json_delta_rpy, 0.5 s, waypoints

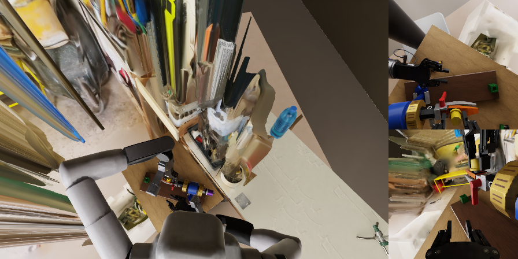R 256 133 25, 46 88 -13, 82 -48 -33, 28. L 337 139 125, -15 1 -99, 31 95 -4, 33. Camera 37 12 1202, 47 2 -88, 5 -100 1

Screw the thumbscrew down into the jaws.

{"right": {"position": {"x": 0.0, "y": 0.0, "z": 0.1}, "rotation": {"roll": 0.1, "pitch": 0.0, "yaw": 0.0}}, "left": {"position": {"x": 1.3, "y": 3.8, "z": 0.7}, "rotation": {"roll": 7.9, "pitch": -5.7, "yaw": 58.5}}}
